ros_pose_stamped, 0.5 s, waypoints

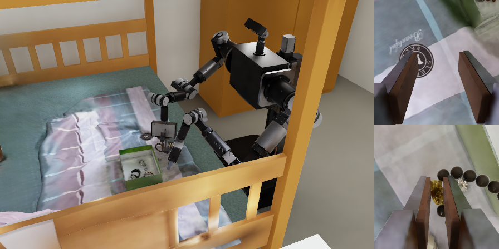R 566 7 102, 10 18 -98, 86 -50 0, 8. L 611 262 200, 32 -9 -94, -49 -87 -8, 30. Camera 959 1473 1308, -28 -78 -56, -94 34 0
right_pose: {position: {x: 0.5663, y: 0.0066, z: 0.1024}, orientation: {x: -0.862, y: -0.496, z: -0.089, w: 0.051}}
right_gripper: {position: 0.0084}
left_pose: {position: {x: 0.6105, y: 0.2615, z: 0.1998}, orientation: {x: 0.952, y: -0.254, z: 0.168, w: 0.003}}
left_gripper: {position: 0.0300}

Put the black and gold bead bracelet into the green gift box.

right_pose: {position: {x: 0.6429, y: -0.0041, z: 0.1000}, orientation: {x: -0.851, y: -0.490, z: -0.187, w: 0.011}}
right_gripper: {position: 0.0000}
left_pose: {position: {x: 0.6107, y: 0.2613, z: 0.1999}, orientation: {x: 0.952, y: -0.254, z: 0.168, w: 0.003}}
left_gripper: {position: 0.0287}
